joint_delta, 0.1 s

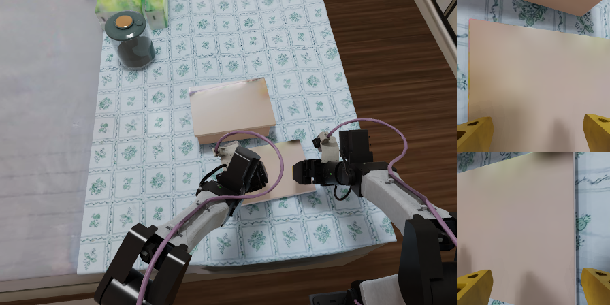R joints -2 90 46 -19 -25 3, 343 -176 55, 43 40 -81, 11 -91 -39, 68. L joints -36 99 53 -6 -6 -45, 351 -5 61, 56 -28 -78, 7 -92 38, 67. Camera 15 55 874, 45 -2 -89, -10 -99 -2

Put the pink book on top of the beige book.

R505520525530535511501 L518489497477504533499
